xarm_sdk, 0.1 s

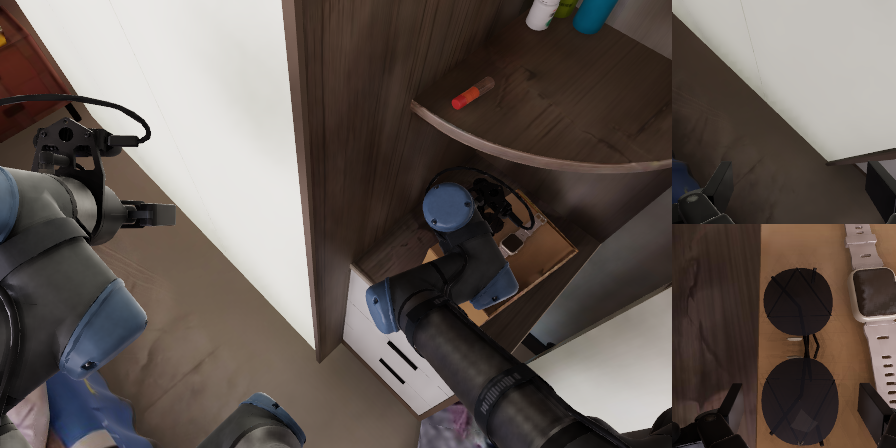R 497 -279 113, 26 -36 -89, -82 -58 -1, 78. L 379 284 414, 48 -1 -88, 0 -100 1, 88. Camera 61 7 996, 47 -1 -88, 1 -100 2
right.set_servo_cartesian([497.4, -279.4, 113.1, -179.7, -26.8, -54.8])
right.set_gripper_position(760)
left.set_servo_cartesian([378.7, 284.5, 414.3, 179.3, -28.8, 0.2])
left.set_gripper_position(850)

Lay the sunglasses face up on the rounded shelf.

right.set_servo_cartesian([498.3, -280.3, 109.9, -179.7, -26.7, -54.8])
right.set_gripper_position(376)
